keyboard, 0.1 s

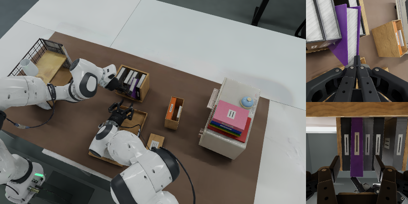R -147 1088 624, 38 21 90, -92 0 38, 57. L -130 1036 659, 65 76 4, 67 -54 -51, 1. Camera 1189, 0 87 50, 100 0 0

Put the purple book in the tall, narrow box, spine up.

L> d1
